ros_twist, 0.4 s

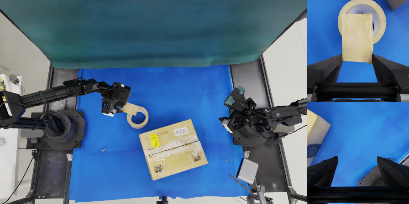R 28 -291 201, 28 30 -91, 73 -69 0, 64. L 89 158 125, -19 -43 -88, -94 33 4, 45. Camera -143 20 1006, 27 0 -96, -2 -100 0

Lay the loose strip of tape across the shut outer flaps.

right_twist: {linear: {x: 0.000, y: 0.000, z: 0.000}, angular: {x: 0.00, y: 0.00, z: 0.00}}
right_gripper: {position: 0.065}
left_twist: {linear: {x: -0.001, y: 0.000, z: 0.000}, angular: {x: -0.01, y: 0.01, z: 0.00}}
left_gripper: {position: 0.032}
